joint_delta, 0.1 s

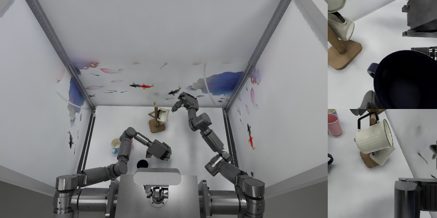R joints -54 106 -130 82 142 67 73, 635 -118 307, -1 64 -77, -75 51 43, 124, tips -61 -27 152, -103 -169 146, -78 -190 142, -6 -90 64. L joints -114 -116 -112 53 -21 -101 -17, 396 6 99, 59 9 -80, -10 -98 -18, 71, tips -58 69 138, -77 161 130, -39 153 127, -11 105 32. Camera -106 -17 1418, 54 0 -84, 2 -100 1

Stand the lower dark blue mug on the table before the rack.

Rt500501500i500500500m500499500r500500500 L499498504495507509495485t500500500i500499500m500500500r500500501
